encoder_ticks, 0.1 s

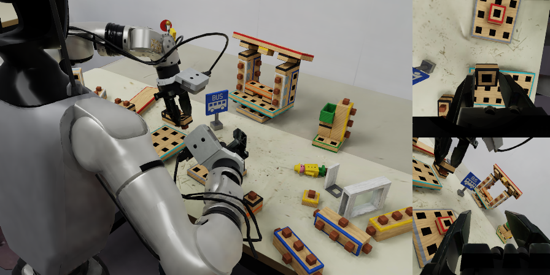R joints 5 -57 16 -19 -4 -19 -8, 278 -135 121, 86 51 -4, 38 -58 72, 49. L joints -95 37 -77 15 -35 52 -58, 317 12 98, 0 -32 -95, -100 -3 1, 31. Camera -253 -467 541, 67 49 -55, 59 -81 0
2100,1399,2231,1833,2004,1833,1954,49,969,2472,1172,2223,1652,2642,1387,31

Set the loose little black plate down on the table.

2117,1381,2214,1845,2038,1807,1965,50,944,2480,1041,2149,1741,2683,1363,0
